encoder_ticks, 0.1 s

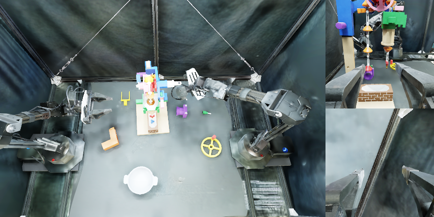R joints -41 1 29 -30 28 -45, 327 -166 125, 54 27 -79, 70 38 61, 60. L joints 71 -15 70 67 -87 -35, 148 205 243, 3 -98 19, -100 -2 5, 48. Camera -251 -6 1043, 43 -2 -90, -2 -100 2
1580,2060,2376,1704,2368,1537,60,2853,1881,2848,2809,1059,1652,48

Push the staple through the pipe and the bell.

1578,2058,2373,1831,2426,1530,61,2853,1881,2848,2809,1059,1652,48
